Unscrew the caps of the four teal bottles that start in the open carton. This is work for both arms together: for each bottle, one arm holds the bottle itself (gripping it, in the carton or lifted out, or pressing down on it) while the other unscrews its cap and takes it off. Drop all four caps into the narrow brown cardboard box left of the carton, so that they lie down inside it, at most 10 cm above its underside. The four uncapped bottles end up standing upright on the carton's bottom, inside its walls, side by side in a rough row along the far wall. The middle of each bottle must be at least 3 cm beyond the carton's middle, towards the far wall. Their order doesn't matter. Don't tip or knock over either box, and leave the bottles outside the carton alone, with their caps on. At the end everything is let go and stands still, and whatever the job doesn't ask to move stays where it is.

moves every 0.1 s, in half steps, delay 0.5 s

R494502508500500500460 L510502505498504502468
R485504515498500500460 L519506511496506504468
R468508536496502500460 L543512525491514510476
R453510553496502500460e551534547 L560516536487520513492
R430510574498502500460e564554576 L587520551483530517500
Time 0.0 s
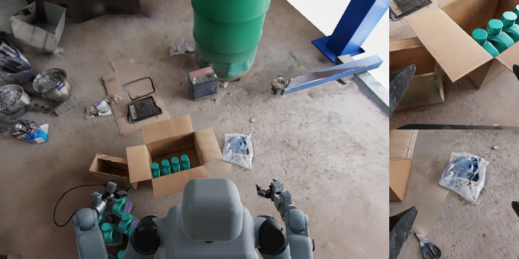C559 R588812350479558579597500526098e588765203 L391812351531559575593500462098e407767213

R417518581494502500460 L603526558481536521500e390460592
R406518593494500502466 L614528565479540523500e376446627
R409526589492498498479 L617532561477540523500
R411528589492500498494e594522700 L616532563477540523500
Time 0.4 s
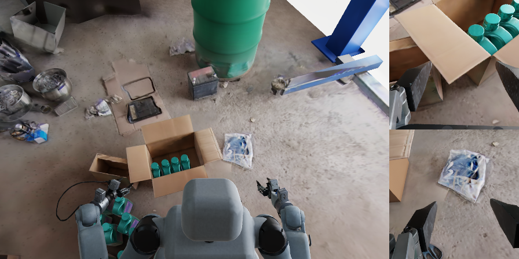C559 R584814356482560578597500523050e595769210 L398814355533565569589502455071e399764219

R408526593492502498500e550534703 L614532563477540525500e408370739
R412524597492502496500 L605534562480540525500e450388739
R444510561 L556528539483524521500e478400677
R446510563498500500500e484520607 L561534554478532527500e503384723
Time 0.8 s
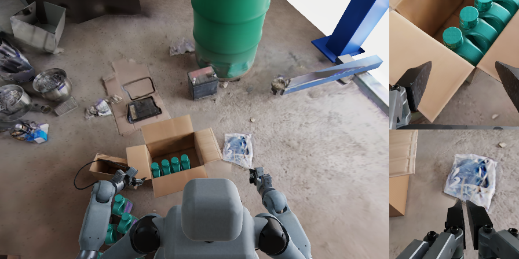C559 R566819376485565575598501519000e616776241 L422821369536581545572507431070e377754246

R468512540e499500580 L535526546480524529500e508364705
R450512559496500498500 L548532565480536535500e534370740
R435522578492504498500 L563540584478548539500e564376774
R413522589494504500500e428530628 L570544600484558537500e586382780
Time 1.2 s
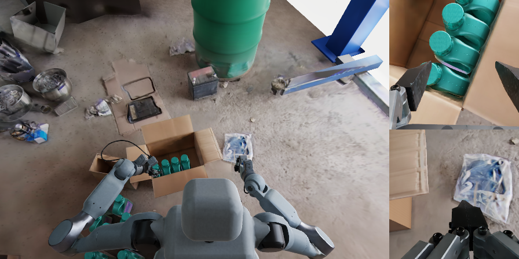C559 R552823390487568572598501517000e622782270 L439824376539586533558504419070e368745273

R419524581494504498500e429518616 L569542616490566535500e606384777
R418528561 L549534619498564530500e604392735
R419530549496502498500 L527524614507558520500e596410678
R422534529 L499512588509534511500e562444598
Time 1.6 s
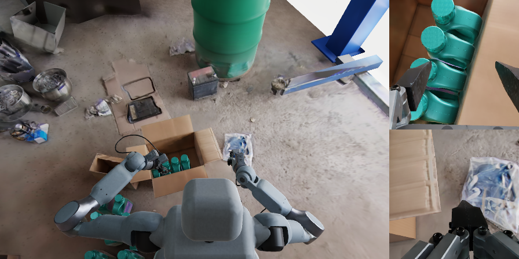C559 R540827403489571569599501514000e613787291 L457829380544587520546497411070e372741298

R423534519e453496555 L491510544504512502500
R435532510e473486550 L498510506
R447524509 L502504502
R464516506
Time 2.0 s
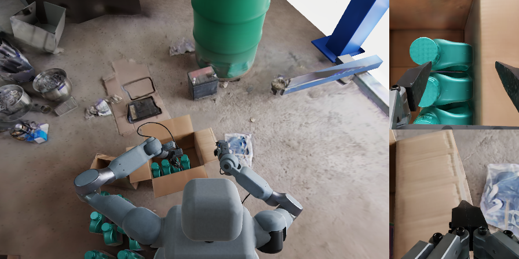C559 R523832415491573567599501513000e600791309 L471834396542591505512500401070e381735324

R478512503e498482528
R494504504e509480525
R502500504
hold
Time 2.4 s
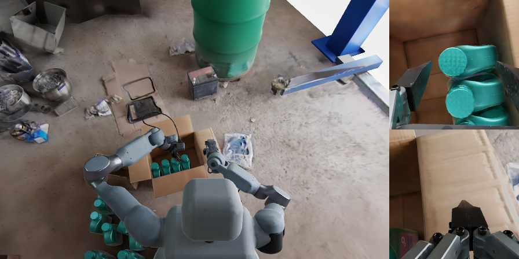C559 R511837417491574567599501513000e592791316 L471835399542591504509501400070e387731332

hold
hold
hold
hold
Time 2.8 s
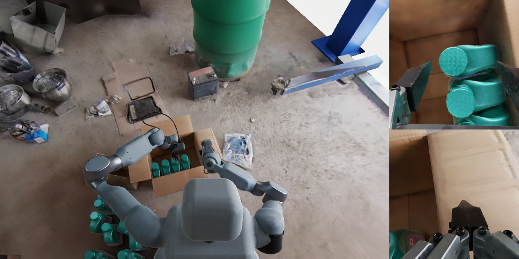C559 R508838417491574567599501513000e590790320 L471835399542591504509500400070e387731332

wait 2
L502512504
L504526508
L505552514
L505568518
L501566512
L498556508
L498536506
L498522502
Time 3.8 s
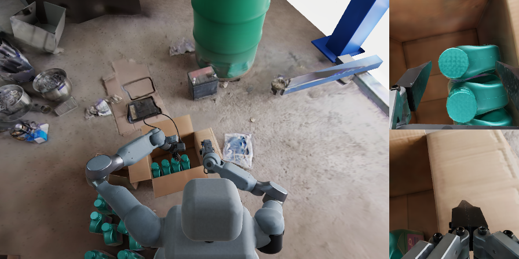C559 R508838417491574567599500513000e590790320 L472840401542591504508500400070e389733334

L498508504
L498502502e498510496
L500500502e498510496
hold
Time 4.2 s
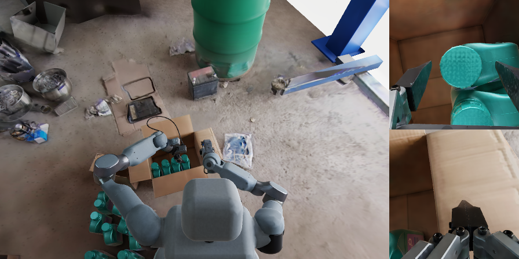C559 R508838417491574567599500513000e590790320 L472851402542591503508500400070e393738337

L500496504
L498496504
L498498504
hold
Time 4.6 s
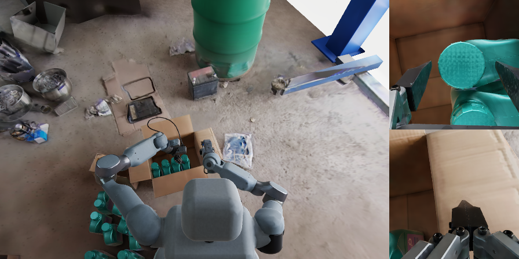C559 R508838417491574567599500513000e590790320 L472853402542591503508500400070e393740337

hold
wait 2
L500500500500500500460
L500500500500500500460
L500500500500500500460
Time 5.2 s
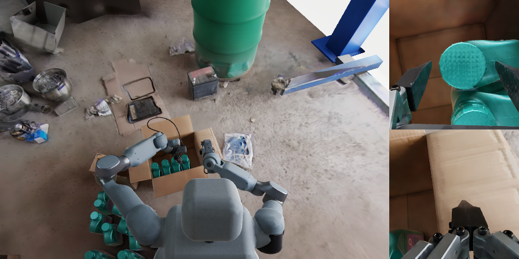C559 R508838417491574567599500513000e590790320 L472852403542591504508500400070e393740337

L500500500500500500460
L500500500500500500460
L500500500500500500460
L500498500
L502494502
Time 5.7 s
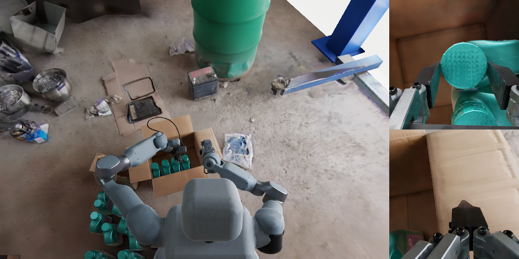C559 R508838417491574567599500513000e590790320 L472852403542591504508500400048e393740337

Re517476521 L505490510
Re520468527 L509486523
R502496502 L515486547
L520488561
R496502500 L522492575
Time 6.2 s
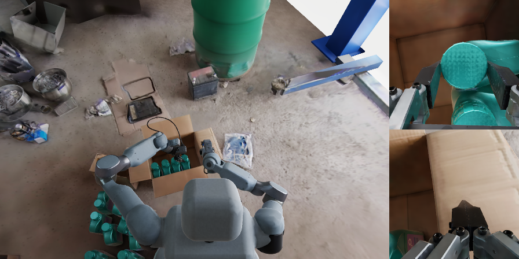C559 R508839417491574567599501512000e591788321 L472852403541591503508500400048e394740338

R494502502502500502500e513474523 L521496583
R480510505508500502500e503480522 L519496587
R470516506514500501500 L519498587e576528537
R448528505518498501500 L515502579e576530531
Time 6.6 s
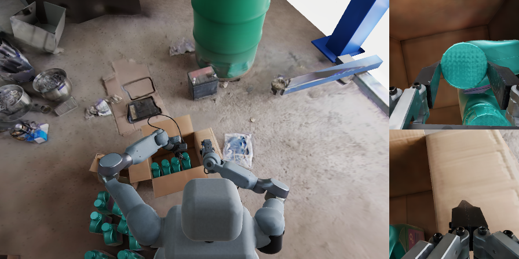C559 R508838418491574567599500513000e592786323 L475851409541591503508499400048e399741341

R436536506522498501500 L516506571
R436544504520500503500 L507510551
R442548503516500503500 L500512536
R456546503510500501500 L497514516
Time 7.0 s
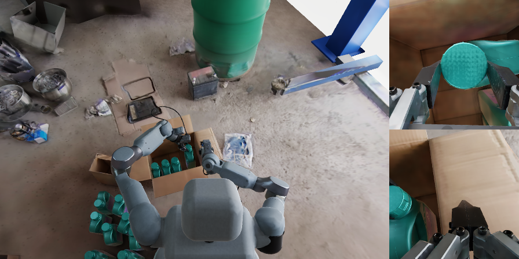C559 R503839420491567573599500512000e589786325 L480850427541591503507500400048e414744350

R466544500 L500512506
R480538501 L502506500
R490534499
R500528498 L502502498
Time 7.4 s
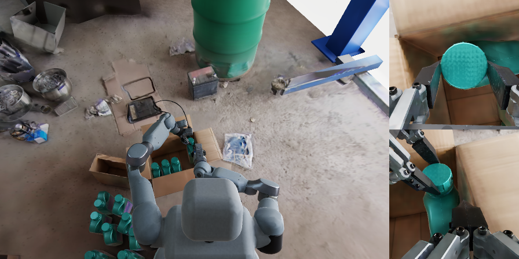C559 R490846421489556582599501513000e580790325 L482852436542591504508500400048e424747354

R502526498 L502502498
R504520498 L504502498
R508522494
R508524494
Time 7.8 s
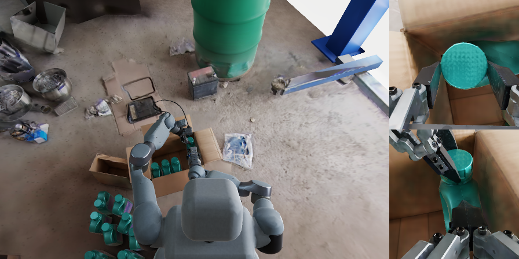C559 R486853421489556582599500512000e574792324 L481852436541591504509500400048e426748354

R508524494
R508522492
R508522492
R508522492
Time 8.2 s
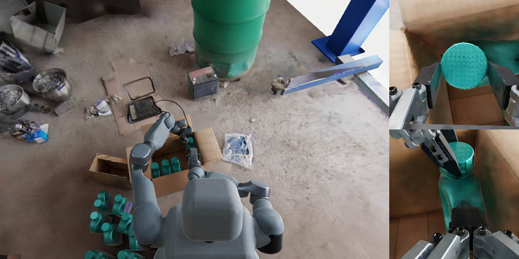C559 R486854421489554583599501512000e574793324 L481853436541591504509500400048e426748354

R508522492
R508522492
R508522492
R508522492
R508522492
R508522494 L502500498500494500490
R508522494 L502500500500486500490
R508522492 L500500498500470500490
R508522492 L500502500500456500490
R508522492 L502500498500448500490
R508522492 L502500498500444500490
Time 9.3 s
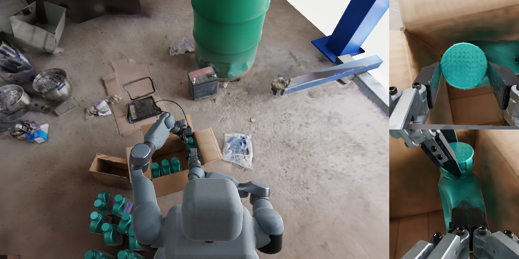C559 R486854421489554583599501512000e574793323 L481853436541591505510500401048e424748353

R510522493 L498502496500442500490
R511524491 L498502496500440500490
R511524491 L498502496500440498490
R509524490 L490502495500442504490
